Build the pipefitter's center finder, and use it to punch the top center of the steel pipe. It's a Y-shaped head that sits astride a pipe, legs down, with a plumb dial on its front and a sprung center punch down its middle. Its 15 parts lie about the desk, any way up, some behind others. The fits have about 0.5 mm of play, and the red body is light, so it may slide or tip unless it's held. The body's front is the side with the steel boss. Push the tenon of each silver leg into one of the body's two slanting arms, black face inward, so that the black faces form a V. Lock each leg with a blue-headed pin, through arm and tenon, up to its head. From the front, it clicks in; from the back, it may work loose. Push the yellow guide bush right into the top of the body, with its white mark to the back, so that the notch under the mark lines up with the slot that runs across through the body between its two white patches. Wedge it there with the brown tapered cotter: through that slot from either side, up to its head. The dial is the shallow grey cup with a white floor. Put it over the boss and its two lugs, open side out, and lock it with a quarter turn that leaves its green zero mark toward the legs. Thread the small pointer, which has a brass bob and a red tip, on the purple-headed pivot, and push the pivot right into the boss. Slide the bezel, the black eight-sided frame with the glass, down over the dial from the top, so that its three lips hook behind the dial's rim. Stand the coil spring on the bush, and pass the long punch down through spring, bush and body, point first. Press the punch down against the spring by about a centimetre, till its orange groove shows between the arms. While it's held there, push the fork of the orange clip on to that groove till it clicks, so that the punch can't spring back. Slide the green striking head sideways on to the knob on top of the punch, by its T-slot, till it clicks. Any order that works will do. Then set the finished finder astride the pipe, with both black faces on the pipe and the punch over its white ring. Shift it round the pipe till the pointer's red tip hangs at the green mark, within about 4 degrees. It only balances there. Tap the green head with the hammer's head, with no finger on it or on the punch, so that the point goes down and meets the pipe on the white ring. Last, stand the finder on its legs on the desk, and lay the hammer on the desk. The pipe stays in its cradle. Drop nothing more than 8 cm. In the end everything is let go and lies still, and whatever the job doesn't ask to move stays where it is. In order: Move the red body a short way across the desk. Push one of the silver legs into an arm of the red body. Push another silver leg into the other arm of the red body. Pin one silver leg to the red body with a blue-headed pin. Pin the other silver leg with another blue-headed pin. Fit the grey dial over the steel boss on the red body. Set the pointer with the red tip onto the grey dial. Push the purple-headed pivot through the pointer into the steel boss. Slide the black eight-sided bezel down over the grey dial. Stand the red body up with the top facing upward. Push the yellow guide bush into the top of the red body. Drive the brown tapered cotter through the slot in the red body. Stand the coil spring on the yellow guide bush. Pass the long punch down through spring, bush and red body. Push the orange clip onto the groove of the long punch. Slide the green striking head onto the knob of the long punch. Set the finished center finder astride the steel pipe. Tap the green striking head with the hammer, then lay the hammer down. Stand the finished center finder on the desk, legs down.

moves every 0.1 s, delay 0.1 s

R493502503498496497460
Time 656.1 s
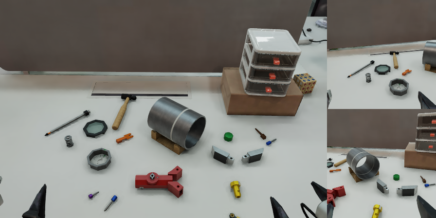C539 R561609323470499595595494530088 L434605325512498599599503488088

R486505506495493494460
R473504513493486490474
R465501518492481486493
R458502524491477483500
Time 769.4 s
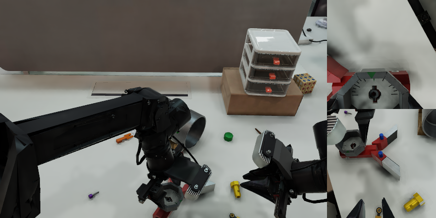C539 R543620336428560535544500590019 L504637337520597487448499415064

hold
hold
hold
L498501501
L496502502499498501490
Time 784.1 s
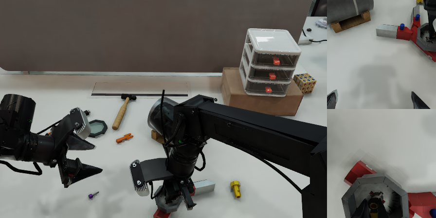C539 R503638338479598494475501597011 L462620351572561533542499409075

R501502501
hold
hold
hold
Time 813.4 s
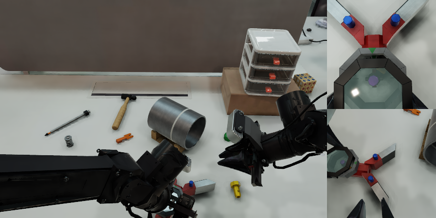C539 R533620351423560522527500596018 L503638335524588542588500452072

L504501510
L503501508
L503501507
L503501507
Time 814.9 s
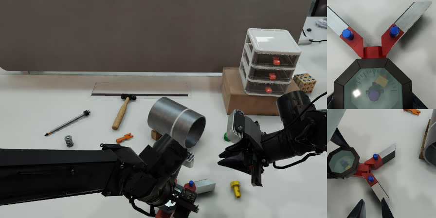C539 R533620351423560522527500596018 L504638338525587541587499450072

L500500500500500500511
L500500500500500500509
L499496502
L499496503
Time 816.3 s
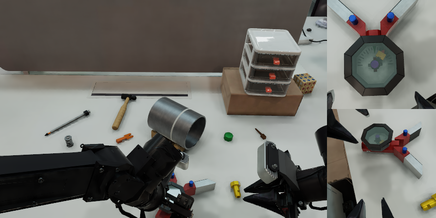C539 R542619326424560523529500596018 L500633330524588541586500449082

R498502492 L493513487502496498466
R498501497 L497503497503497498480
R499501498 L499499502502498499500
R499501499 L500497504
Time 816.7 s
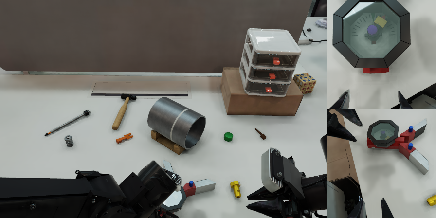C539 R543620323424561523528500596018 L497638324523588542588500452049

R499501499 L500497503
R499501499 L501497503
L501497503
L501497502
L501498501
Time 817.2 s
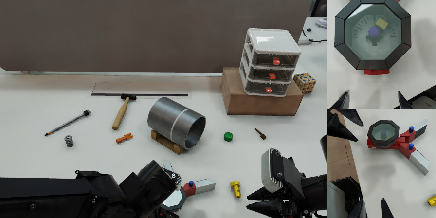C539 R543620323423560522528500596018 L497638324522588543588501452049

L500498501
hold
hold
hold
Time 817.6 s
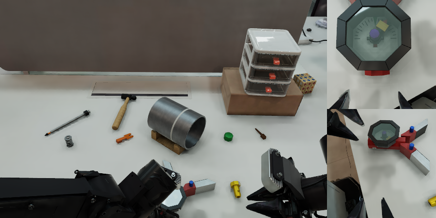C539 R543620323423560522528500596018 L497638325523587543588500453049

hold
L504509505
L507518510500499500500
L508523511
L507521509
L507517508
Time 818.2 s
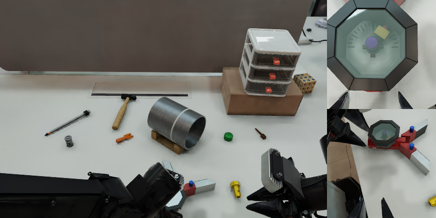C539 R543620323423560522528500596018 L499643328522587544589500454049

L505515507
L504512505
L503509503
L503505500
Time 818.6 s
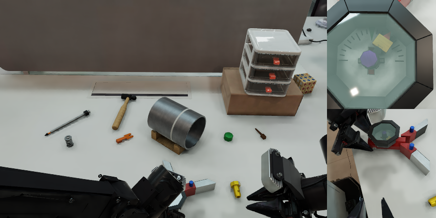C539 R543620323423560522528501596018 L500648331522587544589500455049

L503503497
L502503497
L501503498
L500503498499501500460
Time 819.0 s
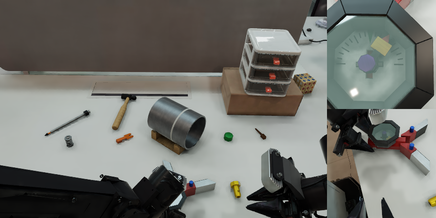C539 R543620323423560522528501596018 L501649331522587544589500455049

L500503498499501500460
L500503498499501500467
L500503498499501500469
L500503498499501500469
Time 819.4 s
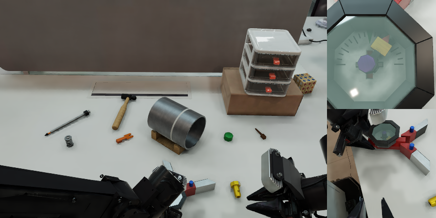C539 R543620323423560522528501596018 L501649331522587544589500454032

L500503498499501500469
L500502498
L500502499
L500502499
L500502498
L501502498
L501502498
L500502499
L500502499
L500498500497500501490
L501494501495499503490
L503488498489495505490
L504484496486491506490
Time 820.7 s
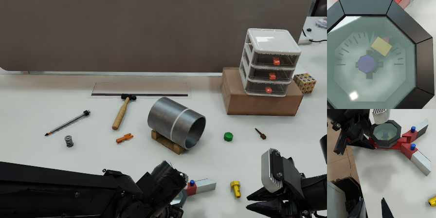C539 R543620323423560522528501596018 L501647331520589540589500455032

L504482495484485506490
L504482495484480506490
L502483496484475506490
L500483496484473505490
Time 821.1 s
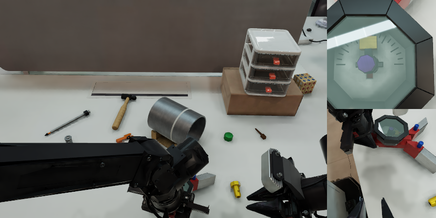C539 R543620323423560522528501596018 L506641332510596525596498472032

L500484497484472504490
L502485497485471503490
L502486499486471502490
L501486498486471501490
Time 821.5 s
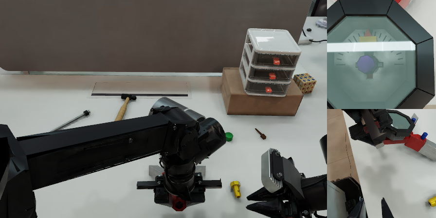C539 R543620323423560522528501596018 L510635332502600510600498505032

L501487499487470500490
L501487500487470499490
L501488502488470498490
L501488502488470497490
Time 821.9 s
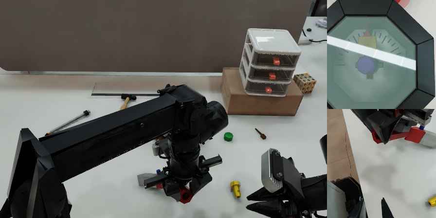C539 R543620323423560522528501596018 L512631335504600496592498540032

L502488503489470497490
L502488503489471496490
L501488505491471494490
L502487505491471493490
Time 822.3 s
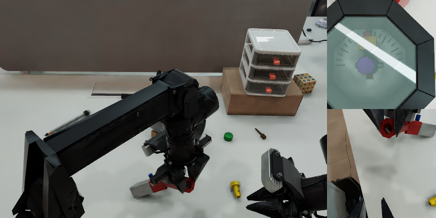C539 R543620323423560522528501596018 L513628339513598489571498571032

L503485506492470492490
L502484506492470491490
L502484506493470490490
L501483508495470490490
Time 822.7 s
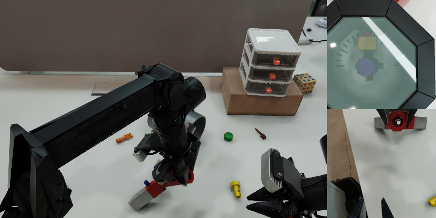C539 R543620323423560522528501596018 L514626343526596489540499591032

L500483509497471489490
L500483510498471489490
L499482511499471488490
L498482511500471488490
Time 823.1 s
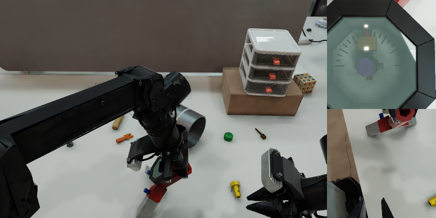C539 R543620323423560522528501596018 L512623347539592498505500600032

L497482511501471487490
L496482511502471487490
L496481511504472487490
L496481510506472486490
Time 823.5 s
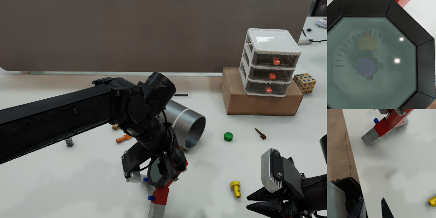C539 R543620323423560522528501596018 L510621349548586515470501595032

L496480510508474484490
L495479510509476483490
L493480509511482481490
L492481508514488479490
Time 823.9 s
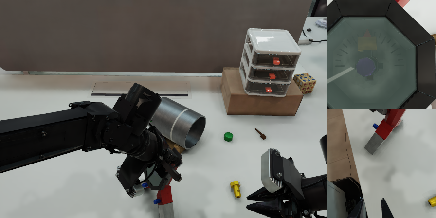C539 R543620323423560522528501596018 L506619350553576537442500582032

L493482507515494480490
L495484507515497481490
L498489506511499486490
L500492505507499491490
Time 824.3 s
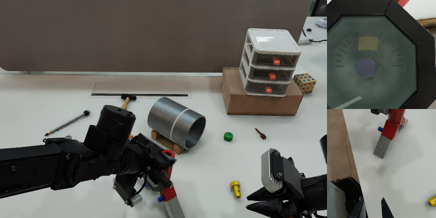C539 R543620323423560522528501596018 L503617351564557552437501577032

L501493504503499496490
L501493503
L501494502
L501494502
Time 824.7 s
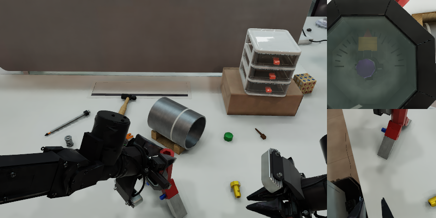C539 R543620323423560522528501596018 L503617351566552554436501577032

L501494502
L500494502
L501494502
L501495502
L501495501
L501496501
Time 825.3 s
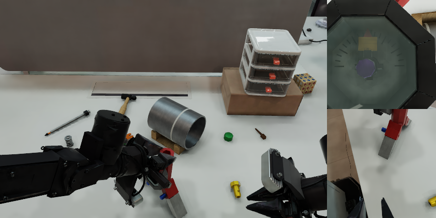C539 R543620323423560522528501596018 L503616352566552554436501577032

L501496501
L501496501
L500497501
L500497501
L500498501
L501498500
L501498500
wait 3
L498497499505501495490
L497495498508501490490
L499499498506501492490
L501502499502501496490
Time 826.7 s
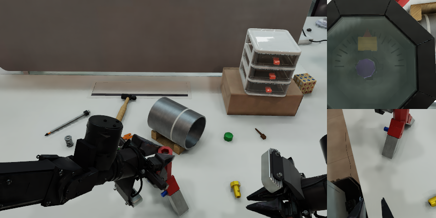C539 R543620323423560522528501596018 L502615352569544557436501577032

L501504500
L501508498
L501510498
L501510498
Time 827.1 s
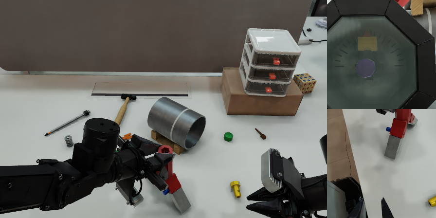C539 R543620323423560522528501596018 L502615352570541558436500577032

L501507498
L500506498
L500505498
L501505498
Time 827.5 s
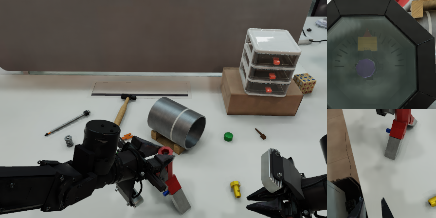C539 R543620323423560522528501596018 L502616352570541558436501577032

L501505498
L500505499
L500505499
L500504499
L500503499
L500503499
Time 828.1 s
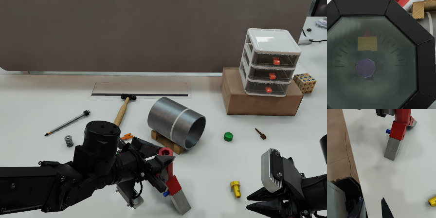C539 R543620323423560522528501596018 L502616352571541558437501577032

L500502499
L500502499
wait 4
L499501500500500500533
L499501500500500500533
L500502500500500500527
L499505499499499501507
L499504499
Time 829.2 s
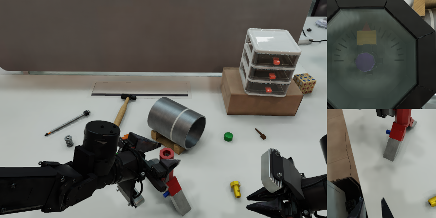C539 R543620323423560522528501596018 L503616352571540558437501577063

L498503500
L499503500
R501503505496504497522 L497501498
R502506510491509494522 L494498496
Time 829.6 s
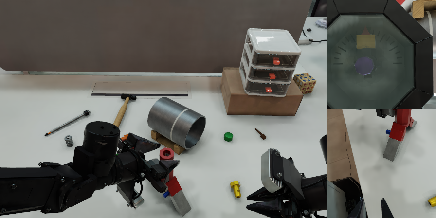C539 R542620323423561522529502596023 L502616352571540558436501577063

R504510521485518488512 L489494491
R506512528480525484500 L485491488
R507513532478530483500 L479488482
R508513532478533483500 L475486478
